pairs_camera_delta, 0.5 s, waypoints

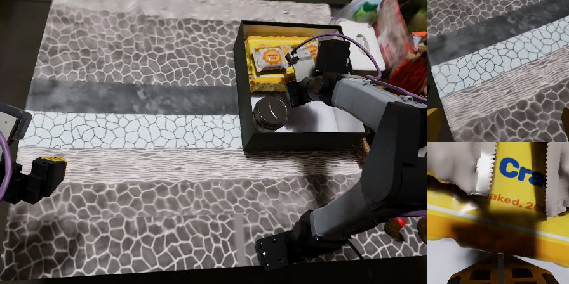R 222 -145 822, -13 -18 98, 94 -33 7, 0. L -302 15 492, 15 -32 93, 93 36 -3, 93. Camera 730, 13 -37 -92

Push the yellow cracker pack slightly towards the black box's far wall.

R: position x=+10 y=-5 z=-83 rotation rx=+0.6 ry=-0.1 rz=-0.4 | L: position x=+0 y=+0 z=+0 grip=+1
